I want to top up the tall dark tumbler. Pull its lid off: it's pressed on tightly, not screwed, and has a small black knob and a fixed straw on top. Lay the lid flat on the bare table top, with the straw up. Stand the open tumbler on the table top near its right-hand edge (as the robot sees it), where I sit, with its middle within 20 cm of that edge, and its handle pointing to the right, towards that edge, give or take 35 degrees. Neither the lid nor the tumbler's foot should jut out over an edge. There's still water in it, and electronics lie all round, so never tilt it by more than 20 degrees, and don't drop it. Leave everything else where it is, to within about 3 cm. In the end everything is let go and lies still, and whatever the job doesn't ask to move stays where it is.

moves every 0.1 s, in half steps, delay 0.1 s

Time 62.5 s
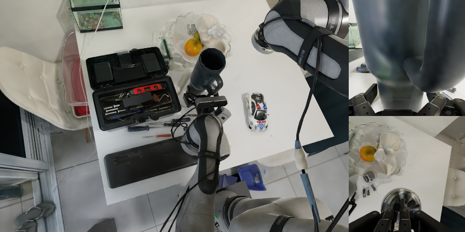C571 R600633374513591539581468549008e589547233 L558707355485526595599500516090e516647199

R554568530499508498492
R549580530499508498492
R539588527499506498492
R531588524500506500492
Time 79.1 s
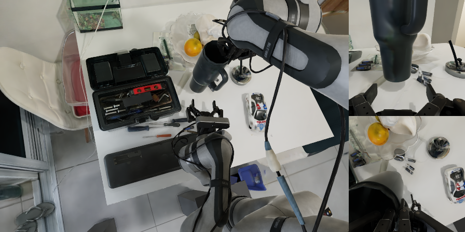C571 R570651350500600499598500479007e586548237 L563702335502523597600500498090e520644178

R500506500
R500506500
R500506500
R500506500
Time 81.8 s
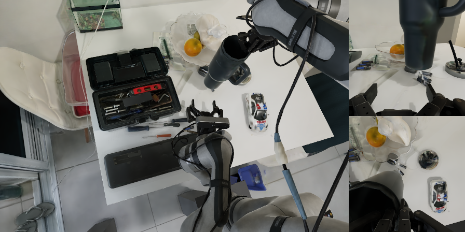C571 R587643354501600502600499502007e588547236 L563702335501523597600500498090e520644178

R585464507496460501493
R588474512496460501493
R591482515494460500493
R591488518494460500493
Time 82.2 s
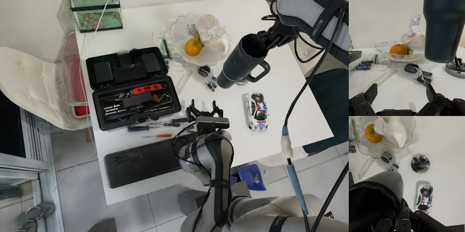C571 R601639355501600502598499521007e590548237 L563702335501523597600500498090e520644178

R591492520494460500493
R590494523494460500493
R587496523494460502493
R587494523494460502493
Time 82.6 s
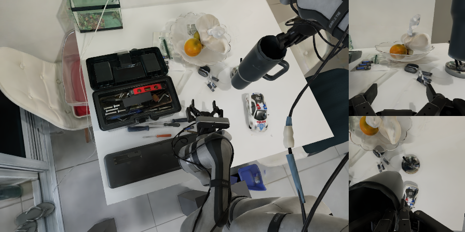C571 R616638357503600502592497538007e591548240 L563702335501523597600500498090e520644178

R586494524494460505493
R583494527494462505493
R581494528495462507493
R583494530495460507493
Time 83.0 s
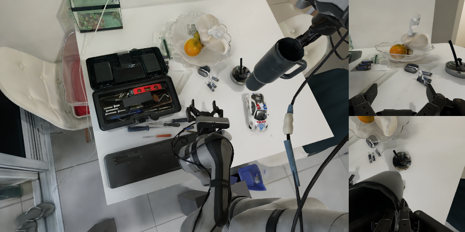C571 R630638359503600501584497554007e591550246 L563702335501523597600500498090e520644178

R581494531497460505493
R583494530497460505493
R584494531497460505493
R583494530497462505493
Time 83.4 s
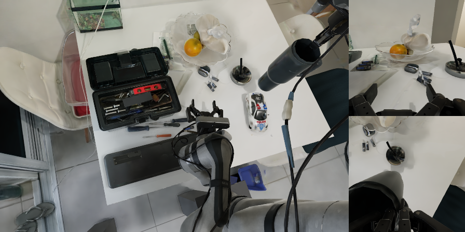C571 R644638361503600502572497569007e593552252 L563702335501523597600500498090e520644178

R587494531495462504493
R588496533495460504493
R585496533495460504493
R584506534497458505493
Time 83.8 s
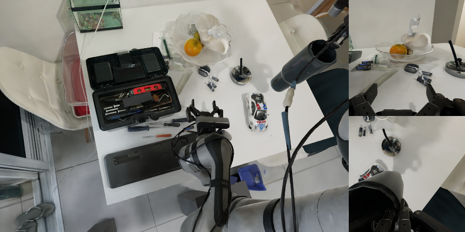C571 R658639364503600501559497581007e596556260 L563702335501523597600500498090e520644178

R584516534497454505493
R567520533497460505493
R554540530497470505493
R541556530497482505493
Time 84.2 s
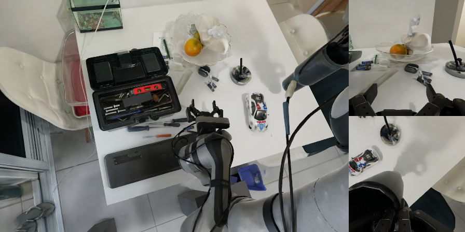C571 R671642366503600500544498590007e600561268 L563702335501523597600500498090e520644178

R530562527498488507493
R520564527500492506493
R513558525503492503493
R507548523503494503493
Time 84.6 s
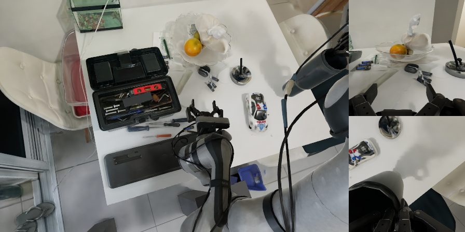C571 R676653367502600498541501591007e603565273 L563702335501523597600500498090e520644178

R498534520504494505493
R494528515504496505493
R492522512504496505493
R492518509504496505493
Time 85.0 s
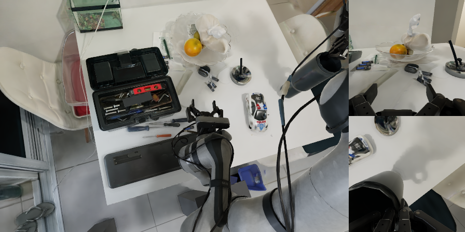C571 R677658368503600498540501592007e604568275 L563702335501523597600500498090e520644178

R491518508504496505493
R491514508504496505493
R491514508505496506493
R490516506505496506493
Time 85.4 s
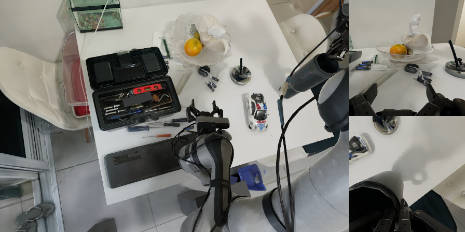C571 R677661369503600498540501592007e604568276 L563702335501523597600500498090e520644178

R490516506504498505493
R491512505504498505493
R491506505502498506493
R490504506502498506493
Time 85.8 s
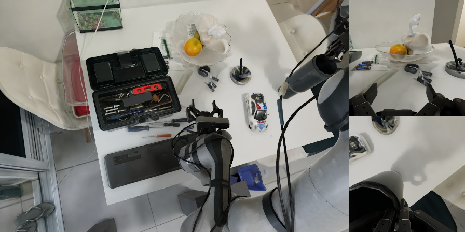C571 R677662369503600499540500592007e604569276 L563702335501523597600500498090e520644178

R490504506502496506493
R490504506502496506493
R490504506502496506493
R491502505
R493502504
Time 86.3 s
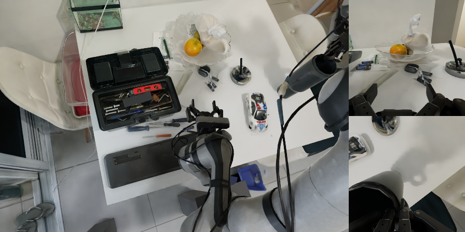C571 R677662369501600500539500592007e604569276 L563702335501523597600500498090e520644178

R496502501
R496502501
R497502500
hold
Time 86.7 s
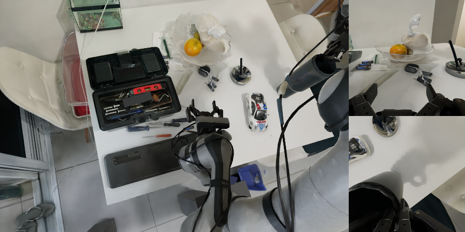C571 R676662369500600500538500592007e604569276 L563702335501523597600500498090e520644178

hold
hold
hold
hold
hold
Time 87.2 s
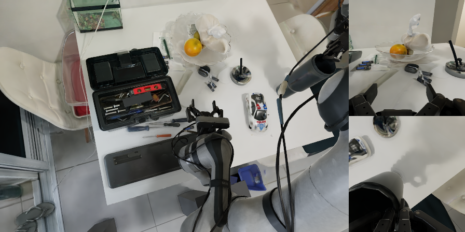C571 R676662369500600500538500592007e604569276 L563702335501523597600500498090e520644178

hold
R502502499500502500533
R502502499500502500533
R502502499500502500532
R500506497500502500523
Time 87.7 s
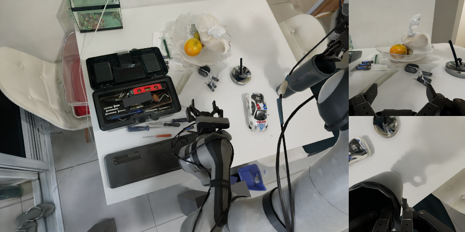C571 R676662370500600500538500592025e604569276 L563702335501523597600500498090e520644178

R497510497500502500514
R497510497500500500506
R497510497
R497508497
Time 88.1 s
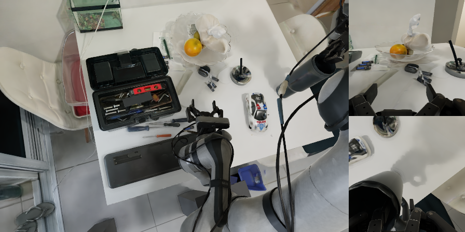C571 R676662370500600500538500592040e604569276 L563702335501523597600500498090e520644178

R497506497
hold
hold
hold
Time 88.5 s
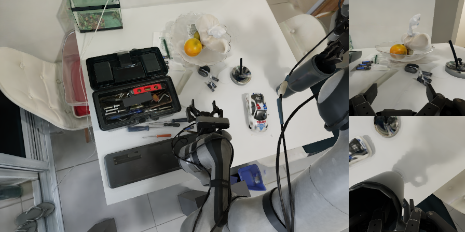C571 R676663369499600499539501592040e604569277 L563702335501523597600500498090e520644178

R500498503
R498478501
R498460501
R497424500500500500509
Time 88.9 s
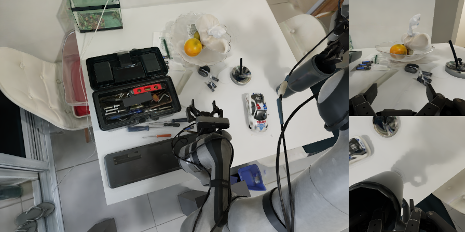C571 R676662369500600500539500592040e604568276 L563702335501523597600500498090e520644178

R499392498499500498509
R498372494497500500522
R502364490496502498515
R508386485493502498519
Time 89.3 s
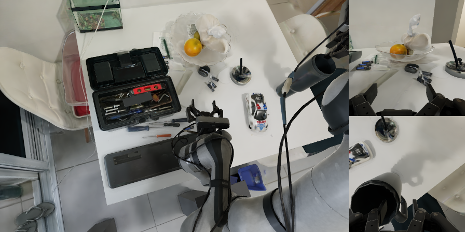C571 R674648371499600503538498592060e604566274 L563702335501523597600500498090e520644178

R513412484492502496510
R514448486492502496506
R514476486490502495500
R512490487490502495500
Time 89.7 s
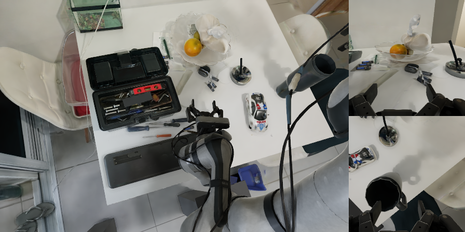C571 R675637371498600504538497592071e604565272 L563702335501523597600500498090e520644178

R511496485490502495500
R512496487490500495500
R512496487490500495500
R511496491492500496500
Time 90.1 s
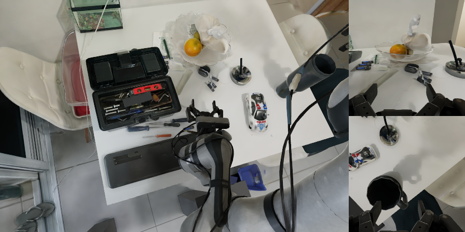C571 R675637370499600502538499592071e604565272 L563702335501523597600500498090e520644178

R509496498
R507500502
R507502502
R504502502
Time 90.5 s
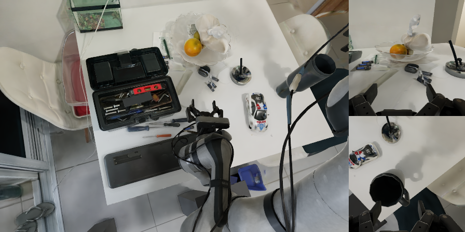C571 R676636369500600500539500592071e605566273 L563702335501523597600500498090e520644178

hold
hold
hold
hold
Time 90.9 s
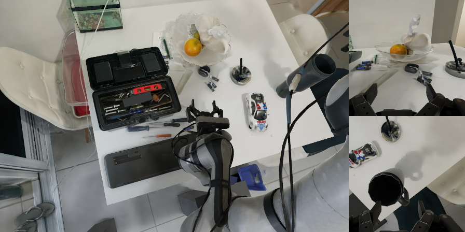C571 R676637370500600499539501592071e605566273 L563702335501523597600500498090e520644178

hold
hold
hold
hold
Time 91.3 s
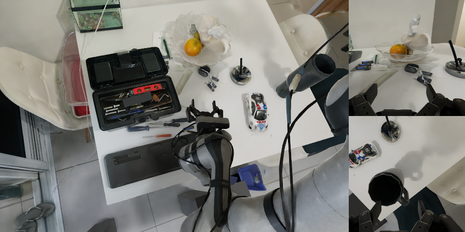C571 R676636370500600499539500592071e605566273 L563702335501523597600500498090e520644178

hold
hold
hold
hold
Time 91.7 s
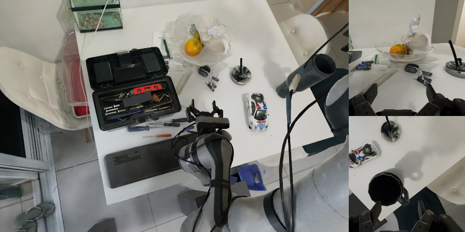C571 R676636370500600499539500592071e605566273 L563702335501523597600500498090e520644178

hold
hold
hold
hold
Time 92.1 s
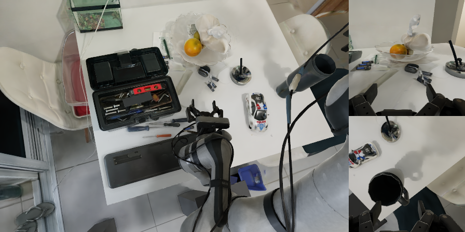C571 R676636370500600499539500592071e605566273 L563702335501523597600500498090e520644178

done
